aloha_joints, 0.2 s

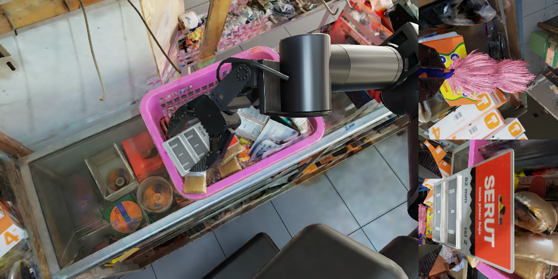R joints -74 -52 55 -128 121 -64 -38, 391 -26 209, 5 68 -73, -100 5 -3, 89. L joints 88 44 68 -117 126 15 10, 269 615 75, 73 15 -67, 62 -56 55, 12. Camera 179 48 840, 30 -21 -93, -58 -82 0
[1.539, 0.766, 1.180, -2.044, 2.196, 0.266, 0.172, 0.12, -1.292, -0.916, 0.955, -2.226, 2.113, -1.119, -0.657, 0.87]

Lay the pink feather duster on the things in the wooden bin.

[1.530, 0.791, 1.159, -2.014, 2.196, 0.264, 0.163, 0.00, -1.292, -0.916, 0.955, -2.226, 2.113, -1.119, -0.657, 0.70]
